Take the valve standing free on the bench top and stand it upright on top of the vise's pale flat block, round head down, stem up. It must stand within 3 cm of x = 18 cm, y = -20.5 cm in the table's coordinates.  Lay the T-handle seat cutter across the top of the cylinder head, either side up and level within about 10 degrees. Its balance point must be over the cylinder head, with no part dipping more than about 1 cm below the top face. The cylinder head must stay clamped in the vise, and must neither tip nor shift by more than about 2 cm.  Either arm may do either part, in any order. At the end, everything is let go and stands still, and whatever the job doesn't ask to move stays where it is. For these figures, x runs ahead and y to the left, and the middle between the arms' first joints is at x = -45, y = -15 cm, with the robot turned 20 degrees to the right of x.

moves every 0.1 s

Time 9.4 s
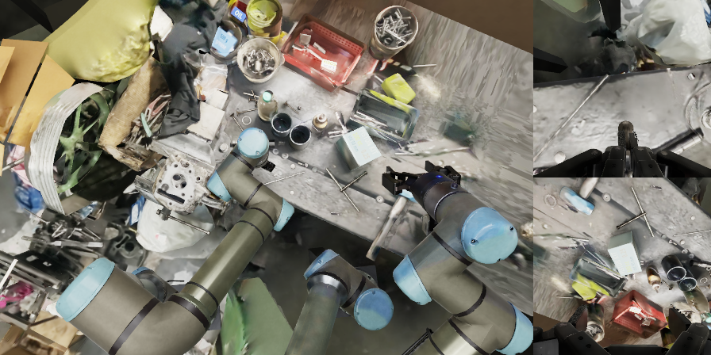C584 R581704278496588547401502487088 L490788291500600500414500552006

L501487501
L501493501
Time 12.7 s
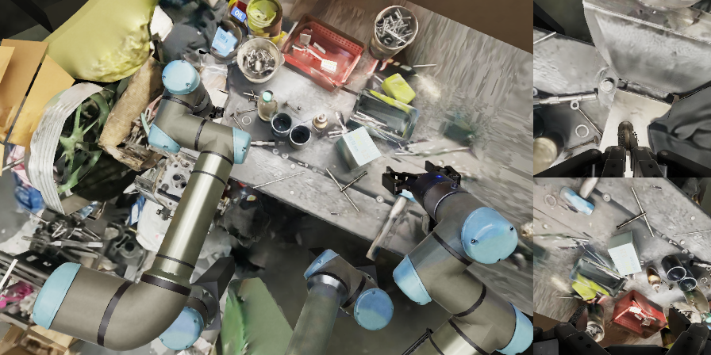C584 R581704278496588547401502487088 L451762321500600500401500514006

L501508500
L501506500
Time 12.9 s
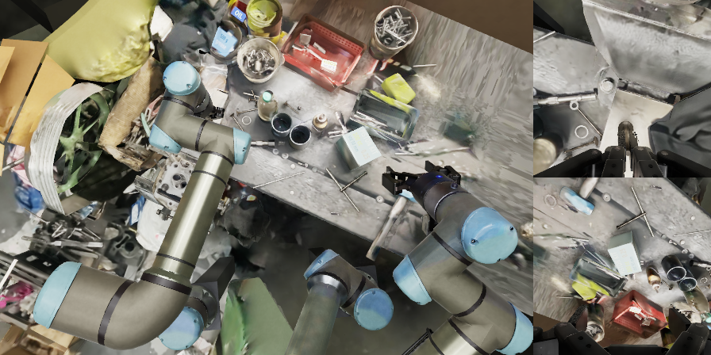C584 R581704278496588547401502487088 L451763321500600500401500514006

L500507500
L500505499
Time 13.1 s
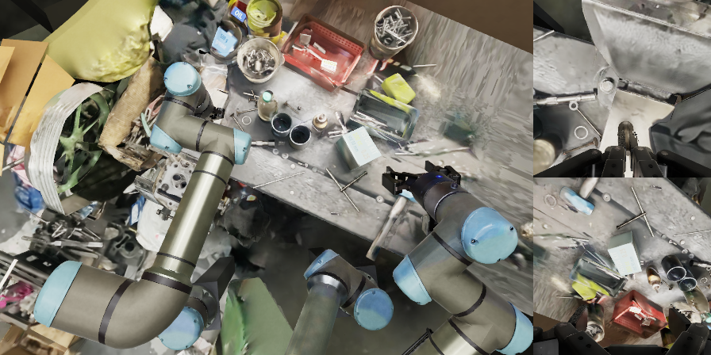C584 R581704278496588547401502487088 L451764321500600500401500514006

L500503499500500501514
L500502499500500501509
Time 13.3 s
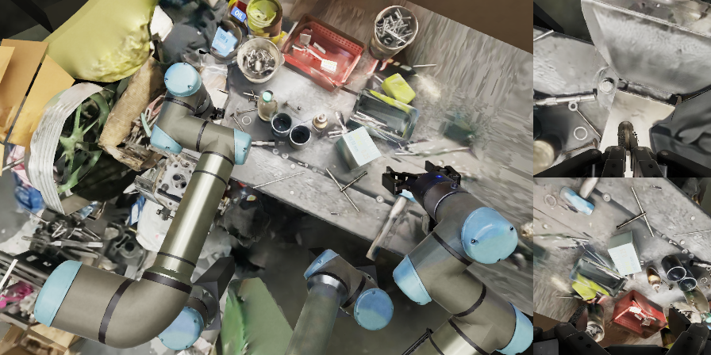C584 R581704278496588547401502487088 L451764321500600500401500514011

L500500500500500500526
L500500500500500500516
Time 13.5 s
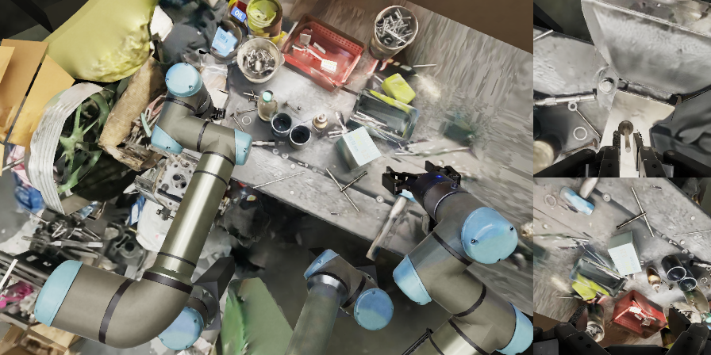C584 R581704278496588547401502487088 L451765321500600500401500514022

L500494500500500500528
L500488500500500500515
